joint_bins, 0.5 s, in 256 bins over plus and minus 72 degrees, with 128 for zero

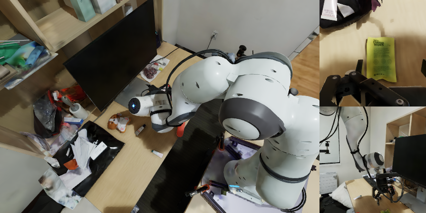R joints 1 26 0 -124 -47 134 -42, 516 -94 74, -10 -53 -84, -99 15 2, 88. Camera 291 279 921, 26 -39 -88, -83 -56 0

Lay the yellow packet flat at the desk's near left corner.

128 128 128 128 128 128 128 255
